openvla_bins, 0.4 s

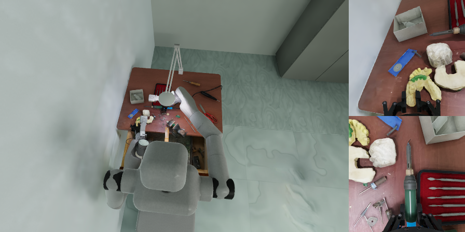R -91 -65 1375, -45 20 87, 7 -96 26, 21. L -261 63 1322, -29 -50 82, 93 6 37, 17. Camera 1239, 2 -46 -89

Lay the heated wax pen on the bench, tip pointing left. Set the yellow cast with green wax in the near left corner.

128 128 128 128 128 128 0 128 127 125 128 131 127 0
